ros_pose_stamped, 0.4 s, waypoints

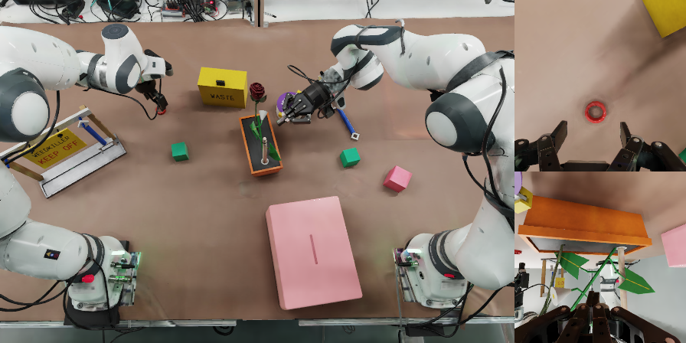R 413 -56 163, -50 81 -31, -85 -53 0, 0. L 554 400 59, 0 1 -100, -64 -77 -1, 72. Camera -77 22 1045, 34 0 -94, -1 -100 0
right_pose: {position: {x: 0.4129, y: -0.0560, z: 0.1635}, orientation: {x: -0.706, y: 0.394, z: 0.516, w: 0.285}}
right_gripper: {position: 0.0000}
left_pose: {position: {x: 0.5541, y: 0.3998, z: 0.0595}, orientation: {x: -0.941, y: 0.338, z: -0.001, w: 0.003}}
left_gripper: {position: 0.0717}

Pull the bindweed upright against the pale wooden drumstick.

right_pose: {position: {x: 0.4272, y: -0.0415, z: 0.1467}, orientation: {x: -0.679, y: 0.439, z: 0.496, w: 0.316}}
left_gripper: {position: 0.0716}
